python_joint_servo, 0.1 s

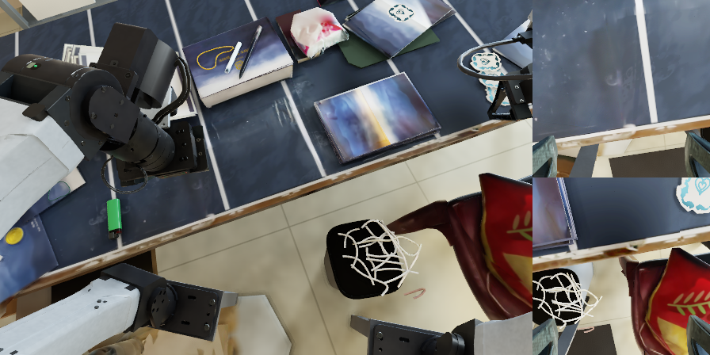R joints -14 109 94 -65 -6 -34, 392 -312 133, 19 6 -98, 34 -94 0, 80. L joints -8 68 55 -67 -6 -27, 216 215 139, 19 7 -98, 34 -94 -1, 79. Camera 58 1 562, 34 15 -93, 17 -98 -9
right.servo_j([-0.250, 1.909, 1.639, -1.133, -0.111, -0.585])
right.gripper.move(0.080)
left.servo_j([-0.137, 1.191, 0.963, -1.166, -0.096, -0.477])
left.gripper.move(0.079)

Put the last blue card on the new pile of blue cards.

right.servo_j([-0.249, 1.917, 1.643, -1.138, -0.114, -0.583])
left.servo_j([-0.137, 1.192, 0.963, -1.166, -0.096, -0.477])
left.gripper.move(0.080)
